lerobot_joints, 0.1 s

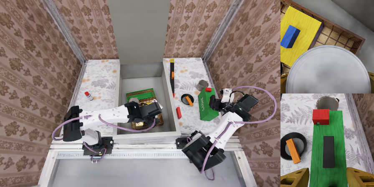R joints -53 53 47 -48 -30 -35, 214 -441 176, 70 -8 -71, -12 -99 -1, 44. L joints -76 90 71 -46 -11 -22, 138 -42 135, 29 -34 -89, -75 -66 0, 75. Camera -108 3 845, 50 3 -87, 0 -100 -3
{"right_j1.pos": -53.1, "right_j2.pos": 53.3, "right_j3.pos": 46.5, "right_j4.pos": -47.9, "right_j5.pos": -30.5, "right_j6.pos": -34.6, "right_grip.pos": 47, "left_j1.pos": -76.4, "left_j2.pos": 89.9, "left_j3.pos": 71.1, "left_j4.pos": -46.0, "left_j5.pos": -11.2, "left_j6.pos": -21.8, "left_grip.pos": 81}

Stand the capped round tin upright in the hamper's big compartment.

{"right_j1.pos": -53.1, "right_j2.pos": 53.3, "right_j3.pos": 46.5, "right_j4.pos": -47.9, "right_j5.pos": -30.5, "right_j6.pos": -34.6, "right_grip.pos": 47, "left_j1.pos": -76.5, "left_j2.pos": 89.8, "left_j3.pos": 71.3, "left_j4.pos": -41.1, "left_j5.pos": -13.5, "left_j6.pos": -21.8, "left_grip.pos": 38}
